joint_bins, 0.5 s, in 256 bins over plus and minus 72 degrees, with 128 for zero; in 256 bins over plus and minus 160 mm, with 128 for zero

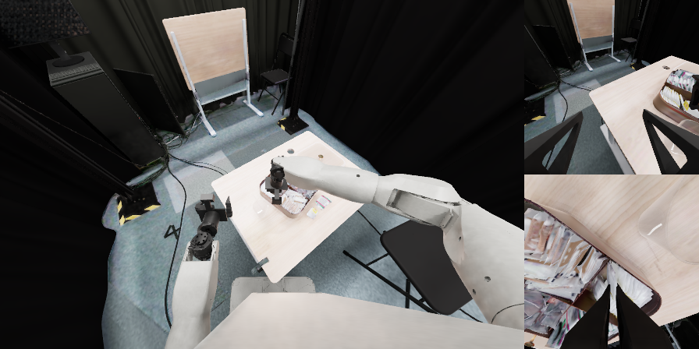R joints -59 -28 88 87 33 25 75, 534 -4 73, -1 0 -100, 5 100 0, 8. L joints -30 3 3 -126 5 27 -1, 449 249 171, 93 1 -36, 2 -100 2, 89. Torso joints -380. Base. Camera 160 58 771, 57 0 -82, 0 -100 -1

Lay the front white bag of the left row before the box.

126 118 121 150 117 94 144 12 128 128 128 128 128 128 128 252 128 128 128 128
